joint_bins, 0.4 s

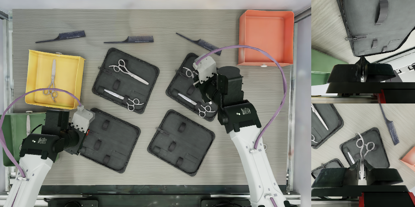R joints 11 121 100 -36 -14 -19, 493 -180 92, 45 33 -83, 57 -82 -2, 11. L joints -6 103 69 -60 11 20, 265 263 53, -10 -19 -98, -39 -89 21, 0. Camera 450 -5 844, -3 -2 -100, 1 -100 2

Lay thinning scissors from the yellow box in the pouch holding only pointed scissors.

107 170 176 93 98 69 0 128 128 128 128 128 128 0
